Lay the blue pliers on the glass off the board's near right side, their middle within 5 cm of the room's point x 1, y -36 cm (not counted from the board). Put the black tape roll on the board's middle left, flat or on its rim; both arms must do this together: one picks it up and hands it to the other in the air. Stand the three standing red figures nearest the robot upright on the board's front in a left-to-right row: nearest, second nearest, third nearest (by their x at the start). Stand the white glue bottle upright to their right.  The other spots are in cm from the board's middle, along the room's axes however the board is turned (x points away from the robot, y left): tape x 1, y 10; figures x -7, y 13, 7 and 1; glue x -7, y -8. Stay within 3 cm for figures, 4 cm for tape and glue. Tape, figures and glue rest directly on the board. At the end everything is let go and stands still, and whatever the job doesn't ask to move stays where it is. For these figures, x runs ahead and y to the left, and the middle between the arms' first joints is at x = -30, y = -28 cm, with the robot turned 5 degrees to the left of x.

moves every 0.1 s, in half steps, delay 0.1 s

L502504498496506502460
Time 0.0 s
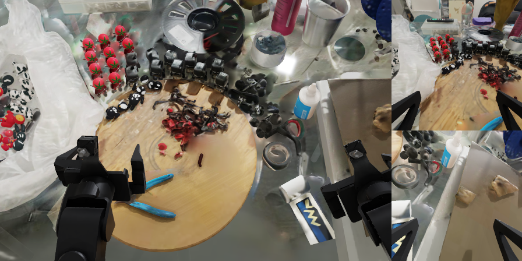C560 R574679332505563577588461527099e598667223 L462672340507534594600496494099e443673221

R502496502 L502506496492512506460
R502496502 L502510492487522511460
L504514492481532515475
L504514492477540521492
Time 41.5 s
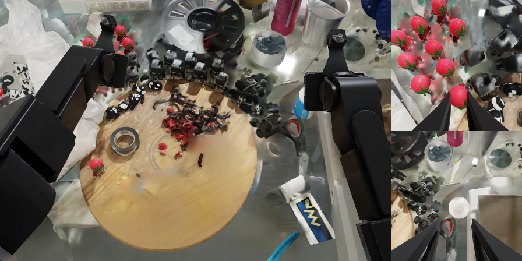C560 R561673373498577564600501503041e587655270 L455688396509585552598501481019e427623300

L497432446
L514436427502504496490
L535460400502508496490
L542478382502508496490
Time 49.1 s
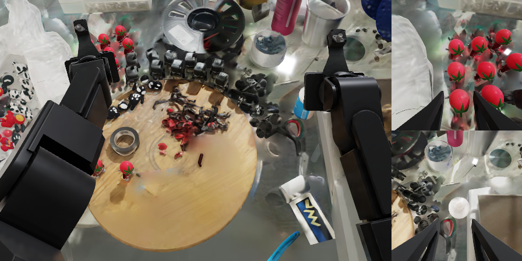C560 R561673373498577564600501503041e587655270 L442696405481569570597500526038e444627304

hold
hold
hold
L500502498498500500462
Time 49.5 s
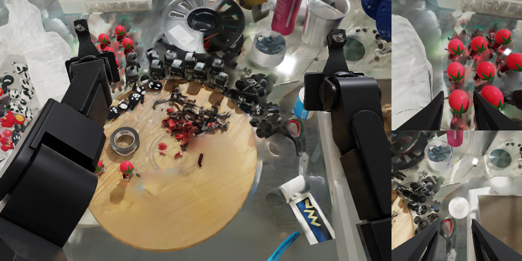C560 R561673373498577564600501503041e587655270 L442696405481569569596500526031e444626304

L500502498498500500462
L500500500500500502477
L500500500500500502480
L502502500500502500480
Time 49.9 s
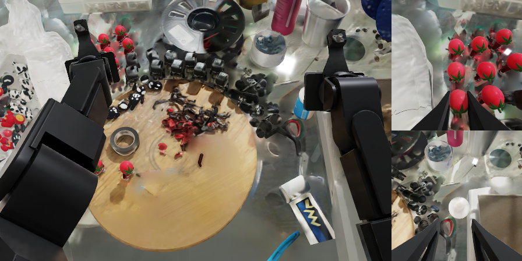C560 R561673373498577564600501503041e587655270 L443696405481569570596500526021e444627304

L502500500500502500480
L500486496
L502470492
L507442484504504500490
L500428470502506502490
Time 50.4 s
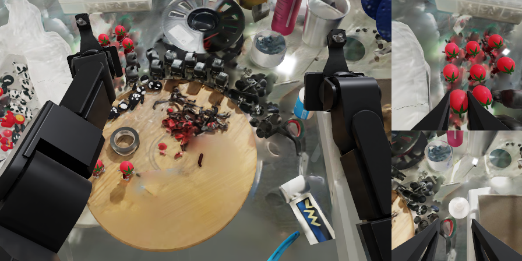C560 R561673373498577564600501503041e587655270 L444690403480572567596500529021e438629301

L520418455508514502490
L541416442508518502490
L568448412506524502490
L575474394506526502490
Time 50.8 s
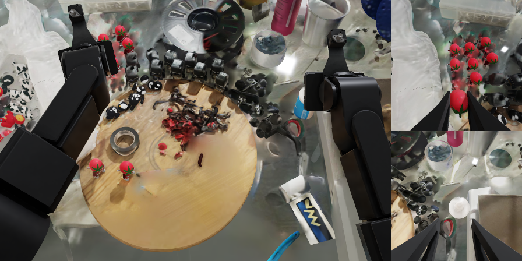C560 R561673373498577564600501503041e587655270 L448676393484570570598500522021e426636290

L578502378504528500490
L574508374502526500490e464552422
L572506374502526500490e470546425
L574506376502526498490
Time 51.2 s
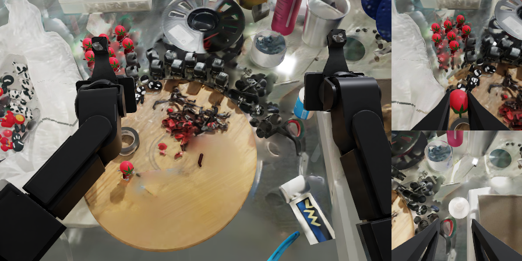C560 R561673373498577564600501503041e587655270 L463677370496570571600499506021e419645278

L566504377502524502490
L566508375500524500490
L566520383500522500490
L559530391500518500490
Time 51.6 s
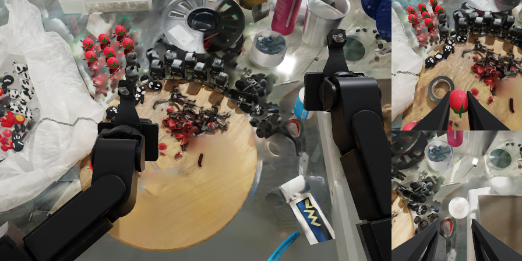C560 R561673373498577564600501503041e587655270 L476678348506569573600500492021e416651268

L540550418498512500490
L527560441498508500490
L508558468e510526459
L505552480e512524467
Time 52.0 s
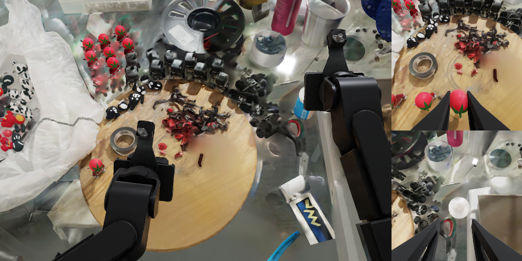C560 R561673373498577564600501503041e587655270 L482686337511568572599500485021e417655261

L495542488
L492530492
L496520492
L497516488
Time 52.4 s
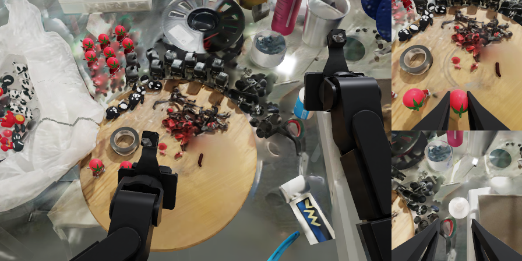C560 R561673373498577564600501503041e587655270 L482691338510568572599501486021e418657259

L499514488
L497512490
L497512490
L497510490
L499508490
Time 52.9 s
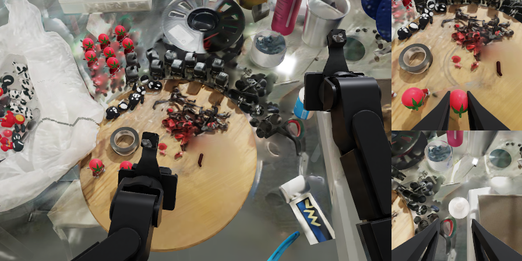C560 R561673373498577564600501503041e587655270 L482692337510569572599501486021e418657258

L500504496
hold
hold
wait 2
L500502498500500500530
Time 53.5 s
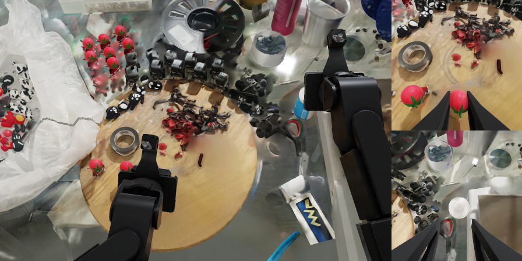C560 R561673373498577564600501503041e587655270 L482692337510569572599501486021e418657258

L500500498500500500530
L500500498500500500526
L500496502500500500507
L500478500
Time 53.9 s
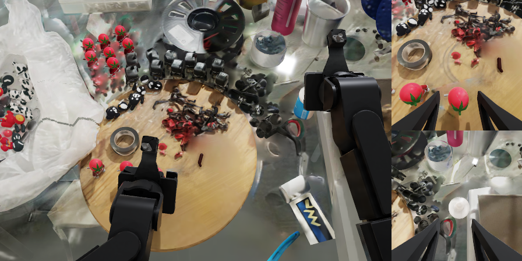C560 R561673373498577564600501503041e587655270 L482692336510569571599500486049e418658257

L500462498
R503514510500500500495 L490426495
R507530520500500500495 L480402491506502500500
R509544528 L448396493510504499500
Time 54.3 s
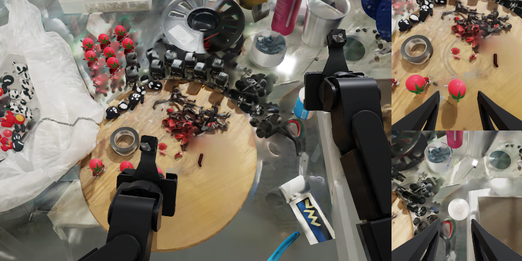C560 R562676374498576565600500503037e587655271 L480685332509573568599500487049e414655257

R506542534 L425404490510504499500
R498530530 L415434484
R489524523 L425452484e436462459
R485516517 L451478478e460478462
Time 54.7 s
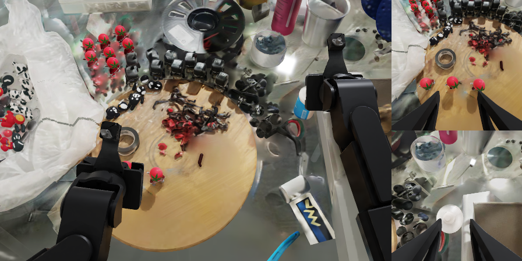C560 R564683379500577564600499502036e586653274 L465672329510570571599501486049e402647254

R487510515 L465484484
R487502511 L480486495
R484498507 L488490499
R486496505 L496496498
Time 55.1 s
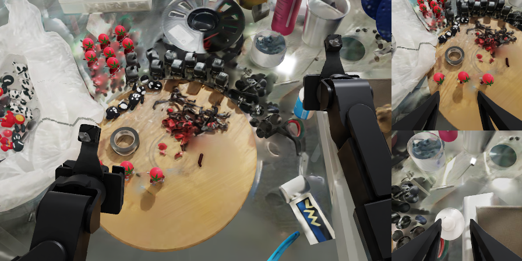C560 R564684380500577564600499502036e585653275 L462670328510570571599500486049e398645250

R486496505 L498496498
R486496505 L498496498
R488494505 L498496498
R492496504 L496496498
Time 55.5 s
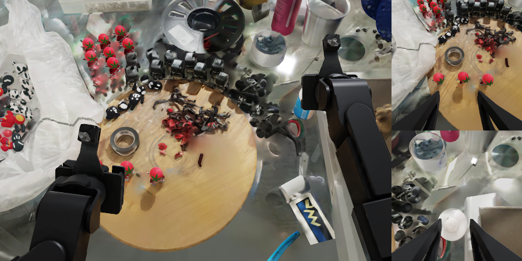C560 R563684381499577564600500502036e585652275 L462670328510570571599500486049e398645250

R498498502 L496498498
hold
hold
hold
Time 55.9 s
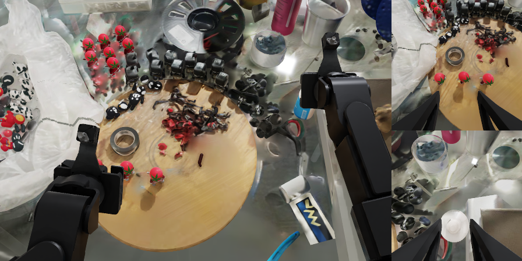C560 R562684381498577564600500502036e585652275 L462670328510569571599501486049e398645250

R498500500500498500464
R498500500500498500464
R502500500500500500479
R504500500500502500485
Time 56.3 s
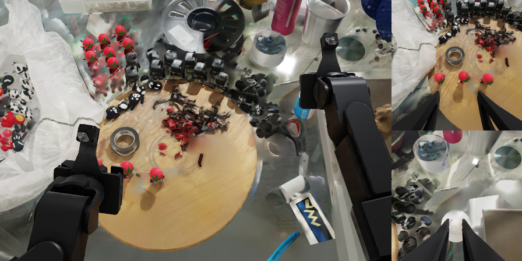C560 R562684381498577564600500503016e585652275 L462670328510570571599500486049e398645250

R502500500500500500485
R502500500500500500485
R500486498
R496470498
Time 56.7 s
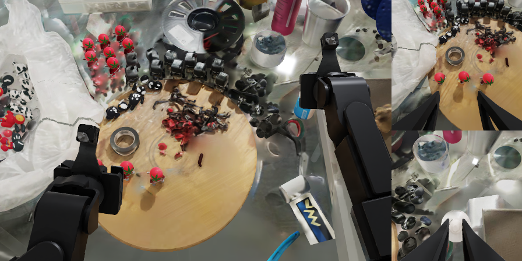C560 R562684380498578563600501502016e585652275 L462670328510570571599501486049e398645250

R486442495
R474414493506498500490
R449406479510492499490
R430414463510488499490
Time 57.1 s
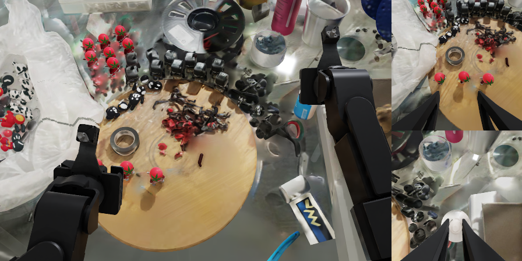C560 R559674377498579561600501503016e584653275 L462670328510570571599501486049e398645250

R405444437508484500490
R392478415506482500490
R389504401502480502490
R393502401502480502490
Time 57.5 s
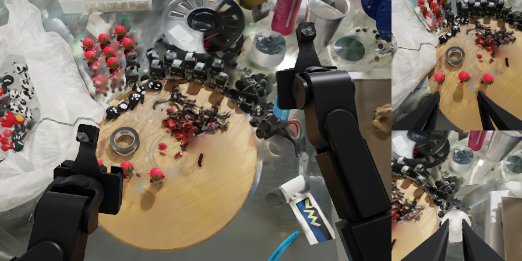C560 R540667364491578562599500514016e579657271 L462670328510570571599501486049e398645250

R397492407504482502490
R395490407504482502490
R393496405502482502490
R395498403502482504490
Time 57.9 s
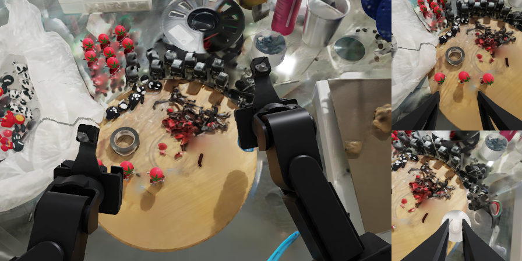C560 R519667345484578561596500526016e571664262 L462670328510570571599501486049e398645250

R407508413502484504490
R418520420502488502490e476518465
R445540443500494502490e492514470
R464552460502494500490
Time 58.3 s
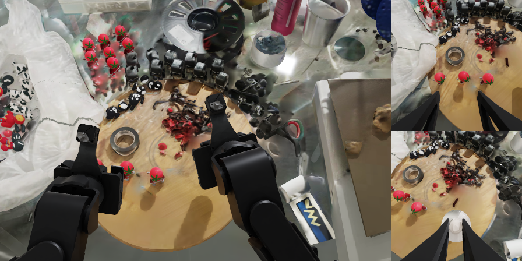C560 R504669334478576561594501534016e567667256 L462670328510570571599501486049e398645250

R493556476
R503556484494500496490
R506540492
R506530492
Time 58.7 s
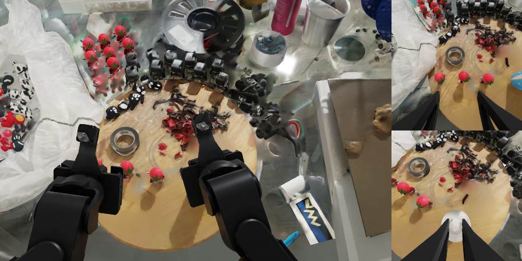C560 R503676333478576561594501534016e567668253 L462670328510570571599501486049e398645250

R505524490e516500497
R505520488e516500497
R510514492
R510508497
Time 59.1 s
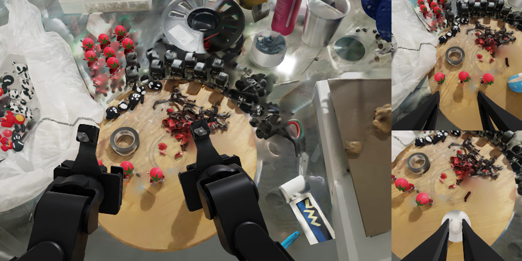C560 R502679331477577560594501534016e567668253 L462670328510570571599501486049e398645250

R510508497
R510508497
R510506496
R506502498
hold
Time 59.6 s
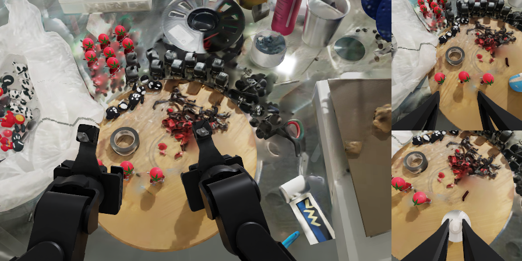C560 R503679331478577560594501534016e568668253 L462670328510570571599501486049e398645250

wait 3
R500502498500500500530
R500502498500500500530
R500500500500500500525
R500500500500500500506
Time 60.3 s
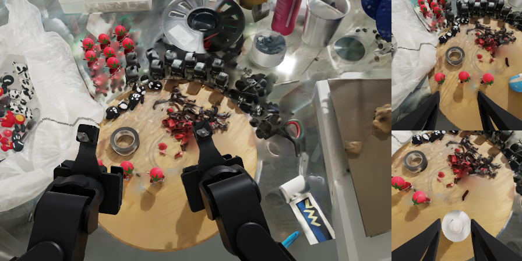C560 R503679331478577560594501534044e568668253 L462670328510570571599501486049e398645250

R503486488
R509474478e518496503
R526450461e536498496
R542436450
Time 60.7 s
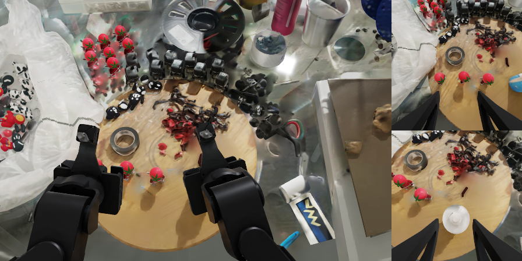C560 R506676326479579558594501533044e571668252 L462670328510570571599501486049e398645250

R552434457508498502500
R552450459506498504500
R545470472
R535478484
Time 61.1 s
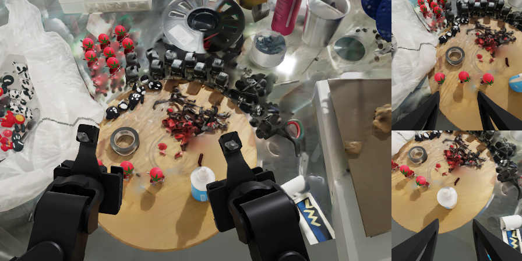C560 R516667318479577560594500534044e579668249 L462670328510570571599501486049e398645250

R514486493
R506492498
hold
hold
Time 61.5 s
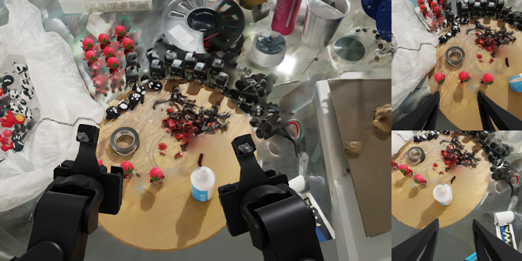C560 R518666318478577561594500534044e582668248 L462670328510570571599501486049e398645250

hold
hold
hold
hold
hold
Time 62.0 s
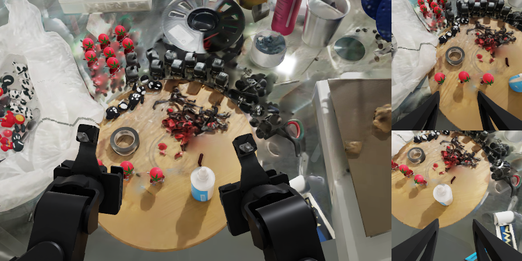C560 R518666318478577560594500534044e582668248 L462670328510570571599501486049e398645250

hold
hold
hold
hold
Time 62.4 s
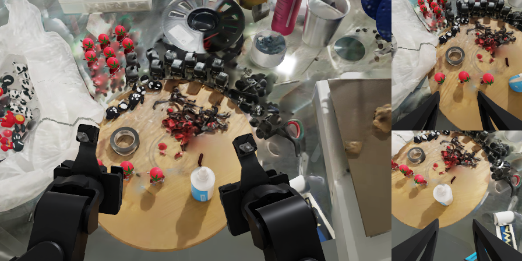C560 R518666318478577560594500534044e582668248 L462670328510570571599500486049e398645250

hold
hold
hold
hold
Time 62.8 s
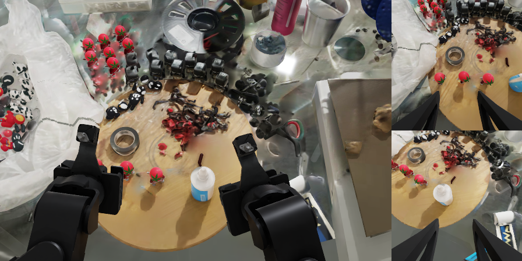C560 R518666318478577560594501534044e582668248 L462670328510570571599500486049e398645250

hold
hold
hold
hold
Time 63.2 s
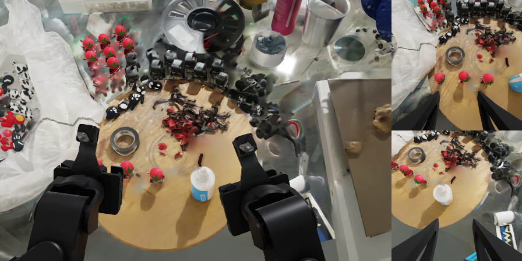C560 R518666318478577560594501534044e582668248 L462670328510570571599500486049e398645250

done
